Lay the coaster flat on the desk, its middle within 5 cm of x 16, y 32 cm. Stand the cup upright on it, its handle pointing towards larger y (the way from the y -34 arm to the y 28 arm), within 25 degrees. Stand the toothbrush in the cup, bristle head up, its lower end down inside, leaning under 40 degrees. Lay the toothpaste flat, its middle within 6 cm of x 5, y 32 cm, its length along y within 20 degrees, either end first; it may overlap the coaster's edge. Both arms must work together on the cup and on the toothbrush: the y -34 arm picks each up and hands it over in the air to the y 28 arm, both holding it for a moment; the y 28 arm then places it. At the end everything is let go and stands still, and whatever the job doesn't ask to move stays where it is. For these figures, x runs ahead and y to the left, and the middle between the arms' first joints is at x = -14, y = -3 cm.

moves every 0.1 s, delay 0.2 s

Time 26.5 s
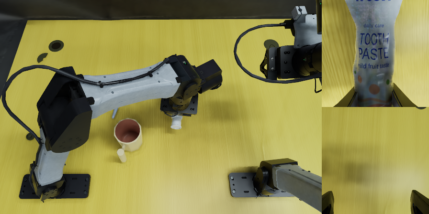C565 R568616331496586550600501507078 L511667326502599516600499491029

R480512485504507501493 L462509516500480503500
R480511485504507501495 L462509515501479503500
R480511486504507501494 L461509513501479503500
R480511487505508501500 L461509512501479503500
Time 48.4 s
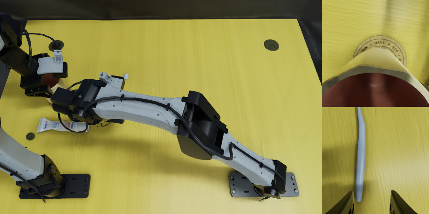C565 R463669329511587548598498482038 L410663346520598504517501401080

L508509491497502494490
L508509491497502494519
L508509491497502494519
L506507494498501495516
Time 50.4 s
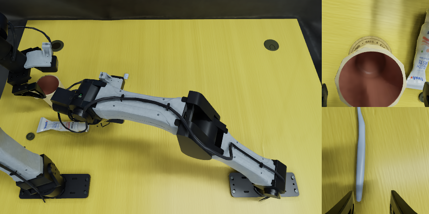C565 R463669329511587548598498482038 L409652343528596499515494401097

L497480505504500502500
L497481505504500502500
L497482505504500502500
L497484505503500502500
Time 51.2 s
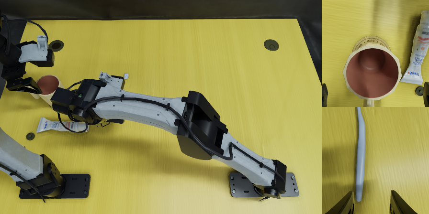C565 R463669329511587548598498482038 L409647343527596500515495401097

L497491504503500502500
L498493503
L498495501
L499497500
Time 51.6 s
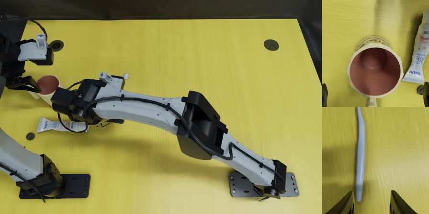C565 R463669329511587548598498482038 L409646344527596501515497401097

L499497500
L499498499
L499498499
hold
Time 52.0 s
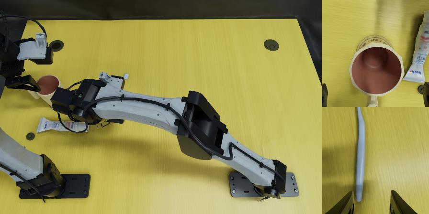C565 R463669329511587548598498482038 L408645344526596502515498401097

hold
hold
R499500489
R497500470500502500500
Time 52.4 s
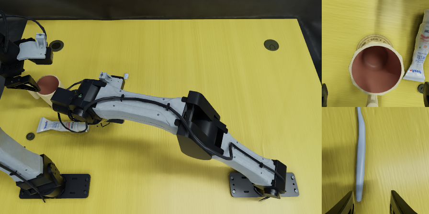C565 R463669329511587548598498482038 L408645344526597502515498401097

R497500462501504500500
R495500468501503502500
R495500483501503503500
R500500497501503502500
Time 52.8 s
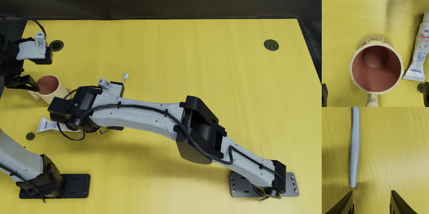C565 R463669320512587548598496482038 L408645344526597502515498401097

R501500501501503502500
R502500501501503501500
R503500500
hold
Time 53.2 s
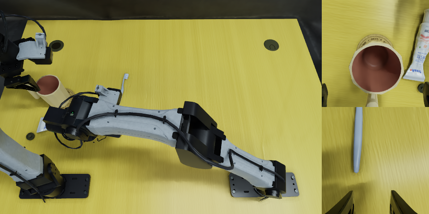C565 R462669319512587548598497481038 L408645344526597502515498401097

hold
hold
hold
hold
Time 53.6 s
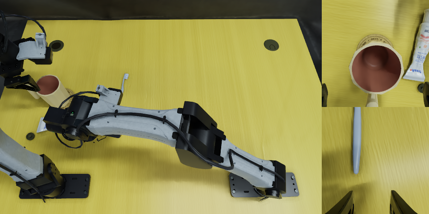C565 R462669319512587548598498479038 L408645344526597502515498401097

hold
R500498500
R500498500
R497498511500500503500
R495497533501501507500
R496496542501502507500
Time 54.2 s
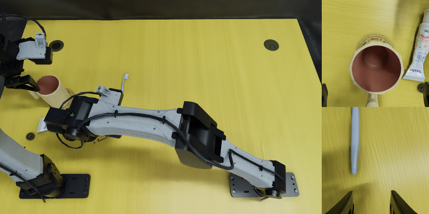C565 R463670319513587548598498479037 L408645344526597502515498401097

R502495532500501503500
R500495514
R493495501500497502500
R492495497500496502500
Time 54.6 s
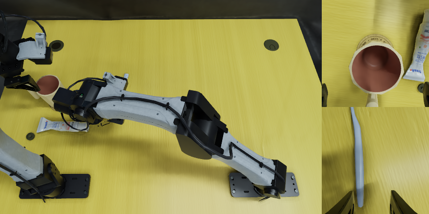C565 R464670331512587549596502473037 L408645344526597502515498401097

R492495497500496503500
R493495497500497502500
R496495496
R497495496
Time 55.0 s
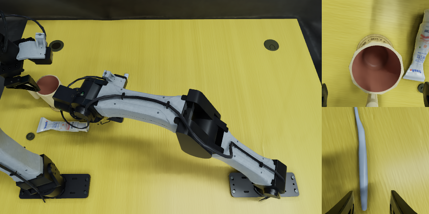C565 R463671332509586549597504475037 L408645344526597502515498401097

R496495497
R497495499
R498495500
R498495500
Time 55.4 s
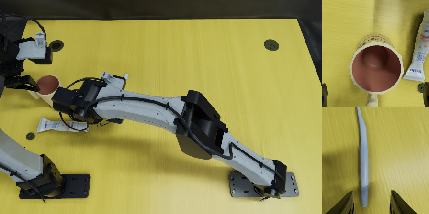C565 R462670331509587549597503476037 L408645344526597502515498401097

R499496500
R499497501
R500499500
hold
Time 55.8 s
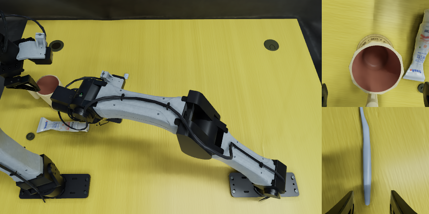C565 R461669331508587549597505476037 L408645344526597502515498401097

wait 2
R500505503500499500500
R499509505
R499518509500498499494
R500526512499497498494
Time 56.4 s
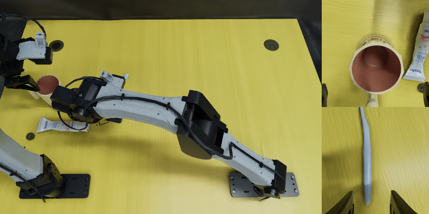C565 R461669331507587549597505477037 L408645344526597502515498401097

R504527510499498497500
R507529510498498495500
R509530511498499495500
R509530512498500495500
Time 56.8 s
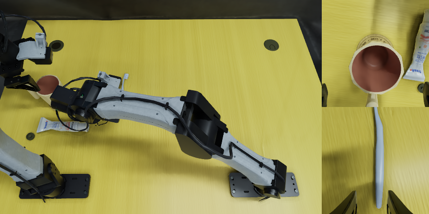C565 R458672332502586551598509480032 L408645344526597502515498401097

R511531510498500494500
R510531509498501494500
R511533508498501494500
R510535509498501494500
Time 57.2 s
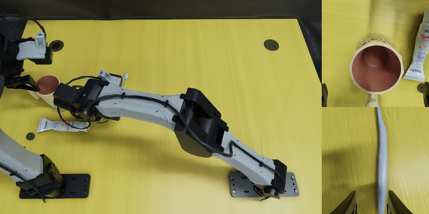C565 R457673334501586551598510482032 L408645344526597502515498401097

R512536508498501493500
R512536508498501493500
R513538507497501493500
R513536506497501493500
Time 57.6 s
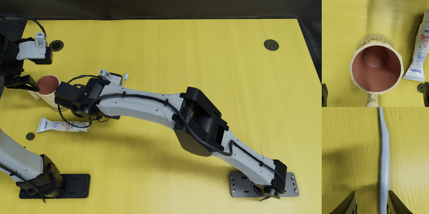C565 R457674336500586551598511482032 L408645344526597502515498401097

R513535505497501492500
R512533504497501493500
R511532503498501493500
R511531503498501493500
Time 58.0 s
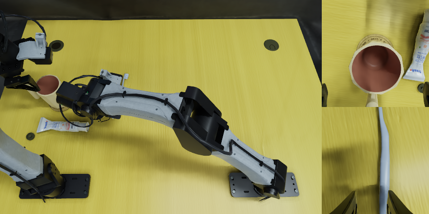C565 R457675336500586551598511482032 L408645344526597502515498401097

R511531504498501493500
R511527503498501494500
R508516503499501496500
R504506502
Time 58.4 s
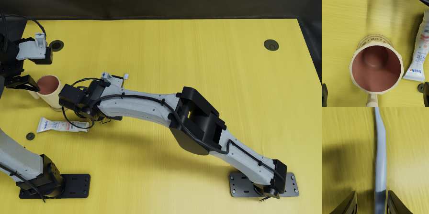C565 R459680337503587550598507482032 L408645344526597502515498401097

R503506501
R503506501499501499491
R503506501499501499491
R502506500499500499489
R501506499499500499492
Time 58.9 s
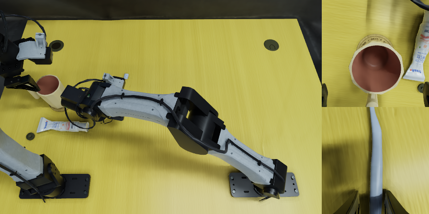C565 R460682337505586550598505481024 L408645344526597502515498401097

R501506498499500499480
R500506497498500500483
R500506497498500500489
R500506497498500500489
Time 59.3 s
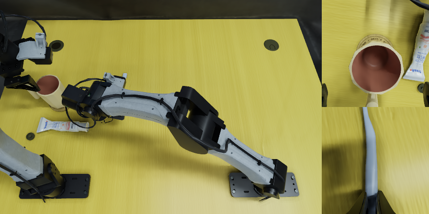C565 R460682338505586551598505481011 L408645344526597502515498401097

R500505496498499500489
R500506496
R500506496
R500506497 L502500500499498499493
R500506496 L505500500499496499493
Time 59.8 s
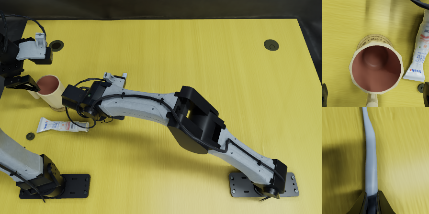C565 R460682338505586551598505481011 L408645344526597502515498401097

R500506496 L512498501499491497475
R500506496 L518497501498486495478
R500506496 L525495502498481492474
R500506496 L530494503497478491483
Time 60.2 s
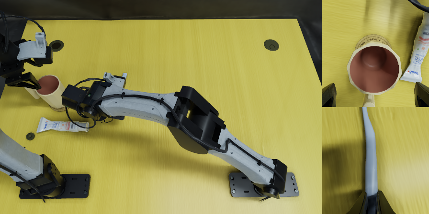C565 R460682338505586551598505481011 L410644343526596502522496402070

R501498496 L533494504496476489489
R501490495 L534494504495475489500
R501475493501498501490 L532494503494476488500
R500460492503496502490 L531494503494476488500
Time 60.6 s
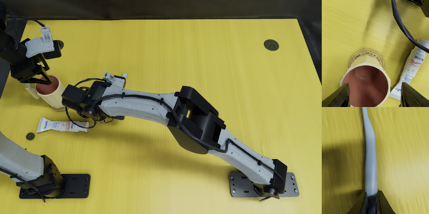C565 R460682338505586551598505481011 L417643343532595504539491408052

R500457491504496502490 L525495503495481490500
R496448491510492506490 L527495503494481490500
R493439491515489510490 L529494503493480489500
R490434489520486511490 L533493503491478488500
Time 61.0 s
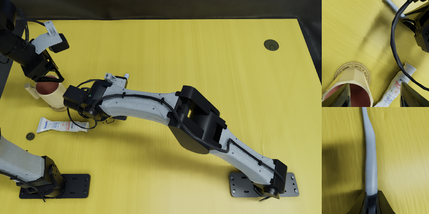C565 R463682337508586550598501482011 L425642343539592507556482419051

R490434489523484510490 L534493502490477487500
R493440491525483509490 L534493502489477486500
R497446492525484507490 L534493501487477486500
R499448493524485505490 L533492501487478486500
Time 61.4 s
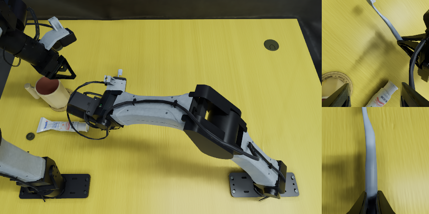C565 R461673335489575565599515499011 L434640344547588508571469437051

R498449493522486504490 L530493501487480487500
R498451493519489504490 L524494501489484489500
R497453493516490503490 L521494501491487491500
R496455493514492504490 L519495501492489492500
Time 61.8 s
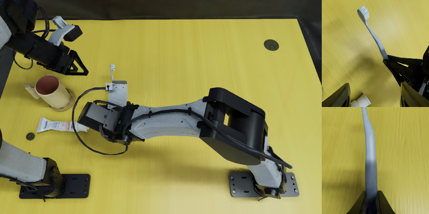C565 R461670334476562575597518516011 L442639344554584508577454457051

R495456493513493505490 L518496501493491493500
R494456493512493506490 L516496501494492494500
R494457492511494506490 L515496501495494494500
R494457492511494506490 L514497500495494494500
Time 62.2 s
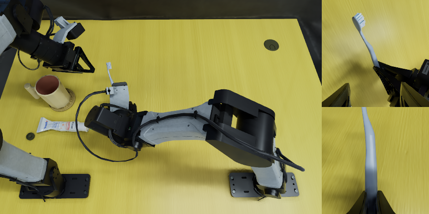C565 R462668334471555578596516524011 L446638344557582508579448467051

R494457492510494507490 L514497501496494495500
R494458492509495507490 L512497500497496496500
R494459492507497506490 L509497500498498497500
R493460493505498506490 L507498500
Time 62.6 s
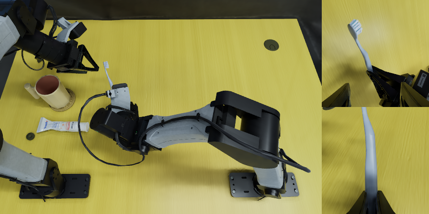C565 R462667334465549580594515531011 L449637344560580508579443476051

R492460493504499507490 L506498501
R492460493504499508490 L506498501
R492460493504499508490 L505498501
R493464495504500507490 L504499501
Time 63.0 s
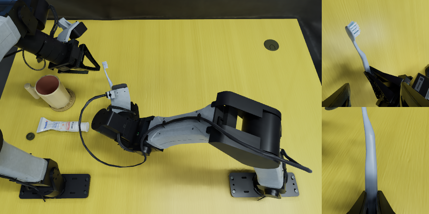C565 R462666333465548580593514533011 L450637344560579507579442478051

R496474498503500506490 L503499501
R497486501501500503490
R497492501
R496495501
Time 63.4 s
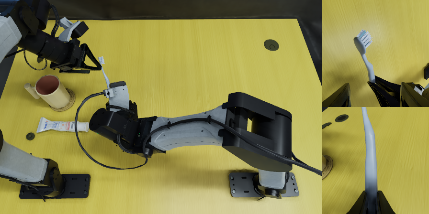C565 R461658332462544582592517534011 L451637344562578507578441477051

R497496501
R498498500
hold
hold
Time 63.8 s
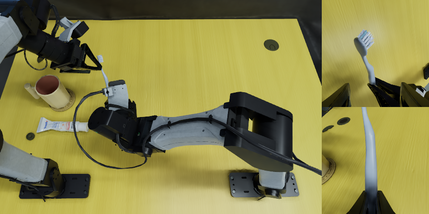C565 R460657332461543582592518534011 L451637344562578507578441477051

L501504501
L502507501
L505513501
L507518501
L508520500
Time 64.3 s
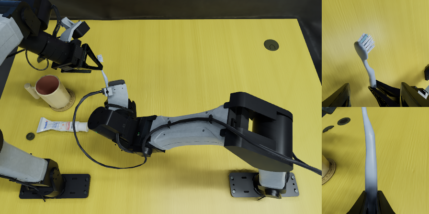C565 R460657332461543582592518534011 L452638345562578509577441476051

L507519499
L505514499
L504512499
L504512500
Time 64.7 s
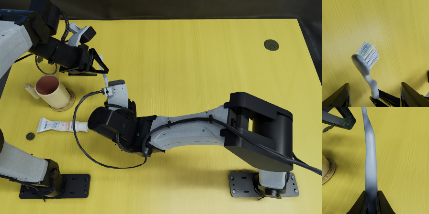C565 R460657332461543582592518534011 L455643346562578508577441475051

L504513500
L504513500
L501511500497499501500
L501511500497499501500
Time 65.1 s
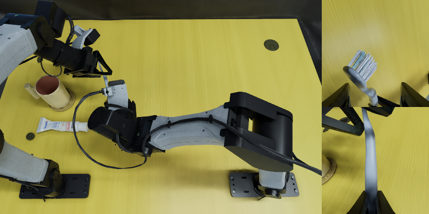C565 R460657332461543581592518534011 L457645346563577509577441475051

L502512500498499502500
L502512500497499502500
L500510499497499502500
L497508500498499502500
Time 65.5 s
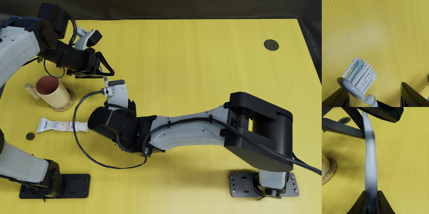C565 R460657332461543581592518534011 L459647346563577509576440475051

L497508500498499502500
L497508500498499502500
L497507501498499502460
L497507501498499502460
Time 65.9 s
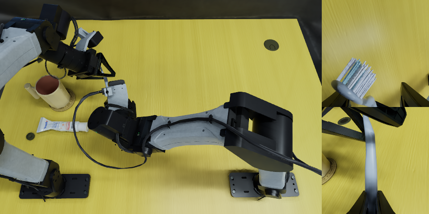C565 R460657332461543581592518534011 L459647346563577509576440476051

L498506501498500502471
L500503500499500500488
L499502500500501501491
L499502500500501501492
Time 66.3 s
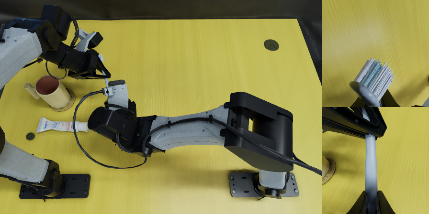C565 R460657332462543582592519534011 L458648346562578508577440478009

L499502500500501501492
L499502500
L499502500
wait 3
R500499500501500500534
R500499501501500500534
R501500501500501500522
L501495500
L502494500
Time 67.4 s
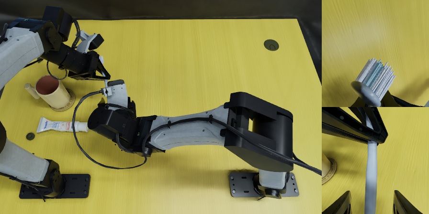C565 R459656332461543581592518535044 L457650346561579507578442476009

L502494500
R502501500 L502494500
L502494500
R503498496 L502494500
R505495491 L502495500
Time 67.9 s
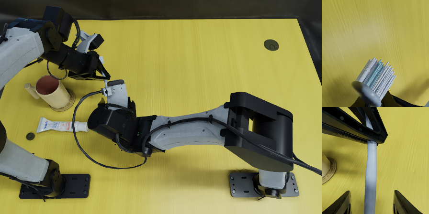C565 R460656332461543581592518535044 L457650346561579507578442477009

R509490483 L497487501504501500492
R512486476 L492481501507502501492
R517488477 L486469505513503503492
R521496481 L480461510517505505492
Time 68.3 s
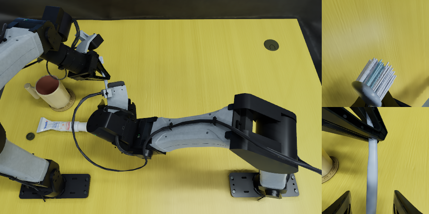C565 R460654329460543581592519535044 L457649345561579506578442478009

R523502486501502497500 L475459512519505507492
R526504491501501497500 L472462513520506508492
R528503494500501497500 L470464512521506509492
R528502497500501497500 L471467511520506509492
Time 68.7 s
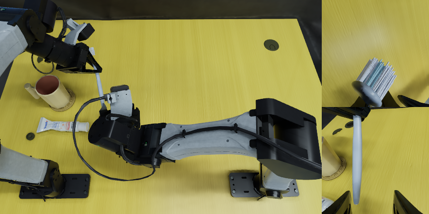C565 R464648322459542581591521535044 L452636345559579515579447468009

R530501499500501497500 L469468511520506510492
R534503501500501496500 L467469511520506511492
R538504503500501496500 L464473511521506511492
R538503504500501495500 L464477510520507511492
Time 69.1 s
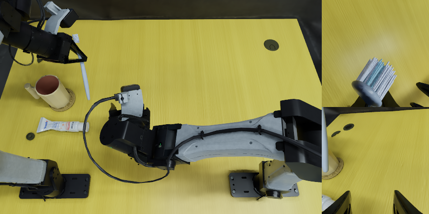C565 R471645321459541581591522535044 L445627347556579525580457458009

R539504506500500495500 L464482508519507511492
R538504505500500494500 L463485509519508511492
R537506504500499494500 L464490508519508510492
R533507504499499494500 L467493508518507509492
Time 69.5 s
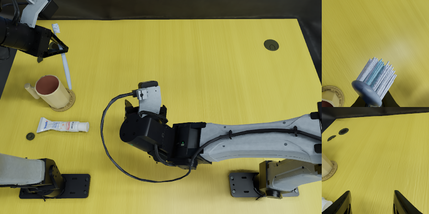C565 R481640322459540582591524534044 L434620349551578537581472448009

R526511503499499493500 L476495506515507507492
R519513502499498493500 L482502504510507506492
R515516501499498493500 L485507503507506504492
R514517501499499493500 L485509503506505503492
